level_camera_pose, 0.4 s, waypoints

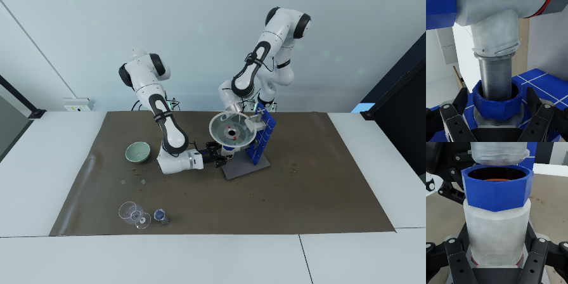R 92 732 477, 91 18 37, 38 0 -93, 66. L 206 721 513, 41 50 -77, -11 86 50, 81. Camera 878, 2 81 59, 100 -2 0
R523683369591518537538500407066 L552680378541550423489586550081

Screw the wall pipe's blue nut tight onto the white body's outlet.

R524683369591518537538500407026 L551681377540550423490586551081
